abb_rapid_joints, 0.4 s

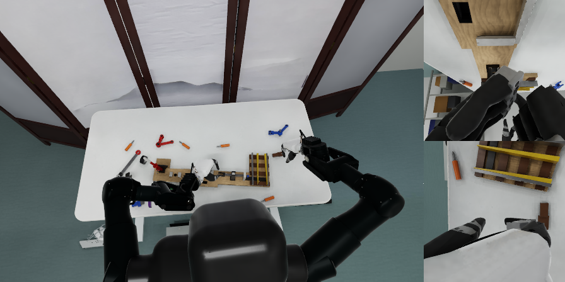R joints 95 -56 -30 86 -65 20 -8, 418 -339 128, -29 20 -94, 96 9 -27, 25, tips -18 140 185, -14 181 189, -25 143 149, -46 148 144, -68 151 138. L joints -76 10 16 -93 59 35 44, 394 -42 77, -6 -76 -65, 99 -10 3, 25, tips 44 119 189, 45 184 194, 49 130 149, 69 135 140, 89 138 130. Camera -7 12 1143, 47 -3 -88, -7 -100 0
T_ROB_R: MoveAbsJ [94.7,-56.1,-30.3,86.0,-64.7,20.2,-8.0], vmax, fine, tool0;
T_ROB_R: g_MoveTo 25.3;
T_ROB_R: Set_thumb [-17.9,140.1,185.3];
T_ROB_R: Set_index [-13.5,180.7,188.7];
T_ROB_R: Set_middle [-25.0,142.7,149.3];
T_ROB_R: Set_ring [-46.4,147.6,143.6];
T_ROB_R: Set_little [-67.7,150.8,138.2];
T_ROB_L: MoveAbsJ [-75.9,9.7,16.2,-92.6,59.5,34.9,43.9], vmax, fine, tool0;
T_ROB_L: g_MoveTo 24.8;
T_ROB_L: Set_thumb [44.4,119.3,189.2];
T_ROB_L: Set_index [44.8,183.7,194.3];
T_ROB_L: Set_middle [49.4,130.4,148.5];
T_ROB_L: Set_ring [69.4,134.5,140.3];
T_ROB_L: Set_little [89.4,138.0,129.5];

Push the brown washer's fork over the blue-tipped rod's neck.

T_ROB_R: MoveAbsJ [91.5,-44.2,-30.1,84.1,-67.5,12.2,-20.7], vmax, fine, tool0;
T_ROB_R: g_MoveTo 32.9;
T_ROB_R: Set_thumb [-17.9,140.9,184.9];
T_ROB_R: Set_index [-13.6,179.8,188.7];
T_ROB_L: MoveAbsJ [-75.9,9.7,16.2,-92.6,59.6,34.9,43.9], vmax, fine, tool0;
T_ROB_L: g_MoveTo 31.3;
T_ROB_L: Set_thumb [44.4,119.9,189.1];
T_ROB_L: Set_index [44.9,182.9,194.3];
